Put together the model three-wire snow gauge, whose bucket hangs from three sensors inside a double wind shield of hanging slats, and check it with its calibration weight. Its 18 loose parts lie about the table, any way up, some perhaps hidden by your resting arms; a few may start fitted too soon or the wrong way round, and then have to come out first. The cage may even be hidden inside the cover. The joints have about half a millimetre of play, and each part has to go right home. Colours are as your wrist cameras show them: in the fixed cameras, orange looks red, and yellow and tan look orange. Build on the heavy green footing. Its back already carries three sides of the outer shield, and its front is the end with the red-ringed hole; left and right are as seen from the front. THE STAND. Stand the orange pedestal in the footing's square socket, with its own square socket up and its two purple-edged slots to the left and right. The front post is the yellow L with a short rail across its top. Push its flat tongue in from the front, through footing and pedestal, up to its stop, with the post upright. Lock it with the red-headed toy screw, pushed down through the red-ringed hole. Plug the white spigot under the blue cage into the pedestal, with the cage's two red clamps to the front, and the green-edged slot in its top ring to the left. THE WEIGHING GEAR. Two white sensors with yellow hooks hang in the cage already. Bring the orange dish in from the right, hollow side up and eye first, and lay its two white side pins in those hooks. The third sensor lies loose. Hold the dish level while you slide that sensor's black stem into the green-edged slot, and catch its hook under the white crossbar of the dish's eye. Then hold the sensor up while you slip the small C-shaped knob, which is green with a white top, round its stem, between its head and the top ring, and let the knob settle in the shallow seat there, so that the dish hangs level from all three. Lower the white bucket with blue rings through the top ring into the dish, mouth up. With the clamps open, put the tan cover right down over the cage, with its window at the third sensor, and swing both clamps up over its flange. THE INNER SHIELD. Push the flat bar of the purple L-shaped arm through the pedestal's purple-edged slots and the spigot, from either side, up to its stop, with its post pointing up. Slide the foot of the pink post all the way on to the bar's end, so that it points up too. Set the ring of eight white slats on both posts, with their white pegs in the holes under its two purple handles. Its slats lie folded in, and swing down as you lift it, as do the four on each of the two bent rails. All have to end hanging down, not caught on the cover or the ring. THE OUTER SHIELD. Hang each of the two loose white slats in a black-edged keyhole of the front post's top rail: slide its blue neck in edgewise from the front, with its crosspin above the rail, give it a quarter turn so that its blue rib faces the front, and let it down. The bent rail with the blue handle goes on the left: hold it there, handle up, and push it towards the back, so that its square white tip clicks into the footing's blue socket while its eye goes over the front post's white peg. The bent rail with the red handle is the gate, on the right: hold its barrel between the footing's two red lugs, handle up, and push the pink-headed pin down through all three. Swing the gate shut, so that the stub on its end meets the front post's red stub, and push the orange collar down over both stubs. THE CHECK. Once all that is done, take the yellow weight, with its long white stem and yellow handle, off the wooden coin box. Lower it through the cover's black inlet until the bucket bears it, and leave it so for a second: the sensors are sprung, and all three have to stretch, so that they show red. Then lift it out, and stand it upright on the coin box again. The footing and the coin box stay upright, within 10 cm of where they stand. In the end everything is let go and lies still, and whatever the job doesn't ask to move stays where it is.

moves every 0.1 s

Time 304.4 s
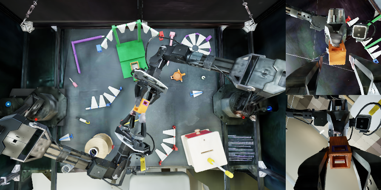C584 R496651254460503408573561470032 L498650252541500591444579526049

L499503503
L499503504
L499503504
L500502503
L500501502
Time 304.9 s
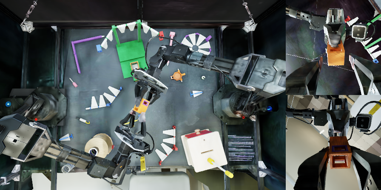C584 R496651254460503408573561470032 L498651252541500591444578526049

hold
hold
L500500500500499500460
L500500500500499500460
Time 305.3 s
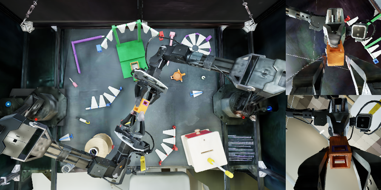C584 R496651254460503408573561470032 L498651253541499591443578526034

L500500500500500500465
L500500500500500500469
L500500500500500500469
L500500500500500500469
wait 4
R500500499500499500516
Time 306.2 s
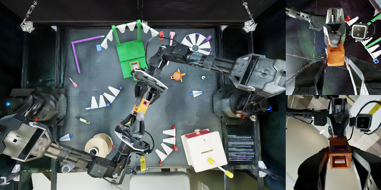C584 R496651254460503408573561470032 L498651253541499591443578526031

R500500499500499500515
R500500500500500500512
hold
hold
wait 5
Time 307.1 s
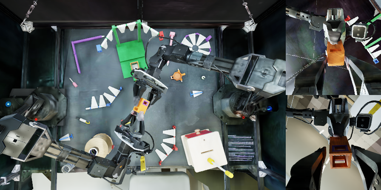C584 R496651254460503408573562471045 L498651253541499591443578526031

hold
R503501505
R505501511
R507500515
R508500517
R508500516
